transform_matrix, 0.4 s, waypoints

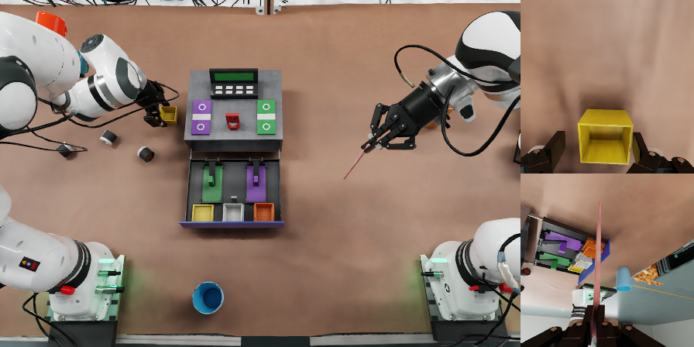R 237 -221 319, -38 68 -63, -87 -50 -1, 7. L 493 348 33, 0 -25 -97, 100 0 0, 75. Camera -99 22 1033, 36 1 -93, 0 -100 -1
right matrix: 0.323 -0.869 -0.376 0.237 -0.546 -0.495 0.675 -0.221 -0.773 -0.012 -0.634 0.319; gripper: 0.007
left matrix: -0.003 1.000 -0.002 0.493 0.968 0.002 -0.251 0.348 -0.251 -0.003 -0.968 0.033; gripper: 0.075

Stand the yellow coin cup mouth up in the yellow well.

right matrix: 0.313 -0.873 -0.375 0.237 -0.546 -0.489 0.681 -0.221 -0.777 -0.008 -0.629 0.318; gripper: 0.000
left matrix: 0.016 1.000 -0.001 0.499 0.965 -0.016 -0.262 0.343 -0.262 0.004 -0.965 0.029; gripper: 0.074
